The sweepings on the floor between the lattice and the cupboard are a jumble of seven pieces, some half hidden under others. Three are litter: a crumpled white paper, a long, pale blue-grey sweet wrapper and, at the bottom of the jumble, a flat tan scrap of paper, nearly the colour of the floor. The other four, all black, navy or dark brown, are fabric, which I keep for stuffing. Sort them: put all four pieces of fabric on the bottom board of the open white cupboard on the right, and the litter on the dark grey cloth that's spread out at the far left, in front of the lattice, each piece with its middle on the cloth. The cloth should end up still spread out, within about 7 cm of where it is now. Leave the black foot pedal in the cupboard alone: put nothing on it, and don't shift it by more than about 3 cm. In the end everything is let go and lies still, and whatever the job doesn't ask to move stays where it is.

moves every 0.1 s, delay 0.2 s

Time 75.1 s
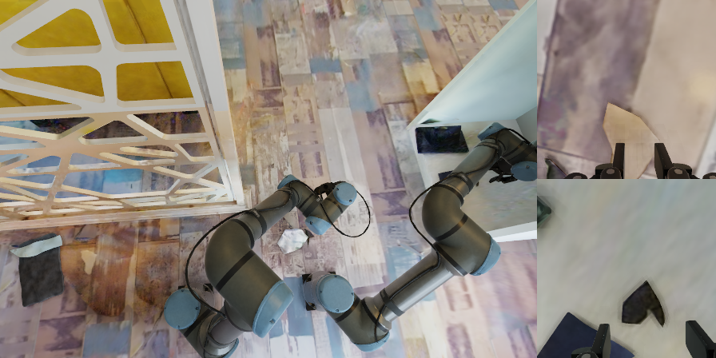C570 R743775359500600500577500437062 L569795317500600500593500536041

L500500500500500500520
L500500500500500500506
hold
hold
hold
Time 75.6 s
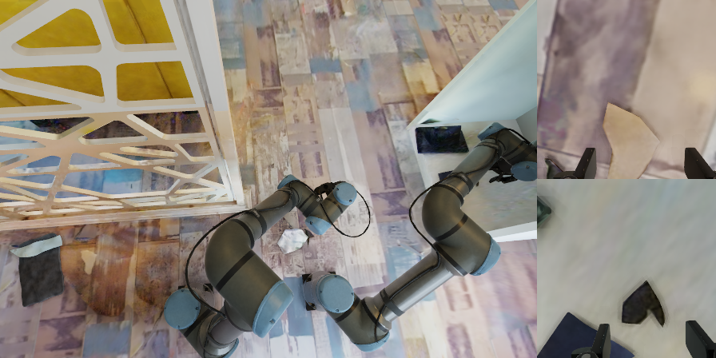C570 R743775359500600500577500437062 L569795317500600500593500536074

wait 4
L498503500
L497506499500498500500
L496509498
L495509498499497500500
L496508498
L497507499
L499507500
L499508500
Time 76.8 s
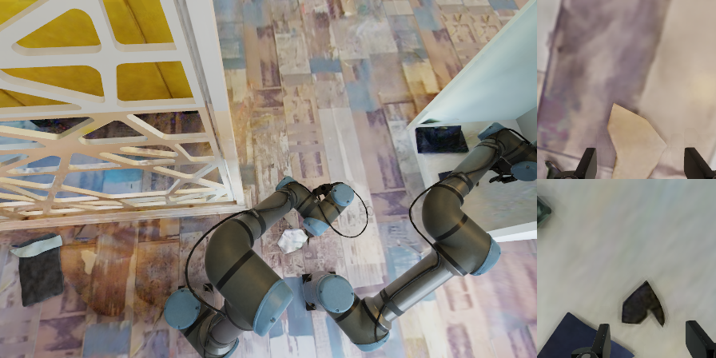C570 R743775359500600500577500437062 L568798316500600500592500539073

L499508500
L498507499
L498506499
L498506500
L499506500
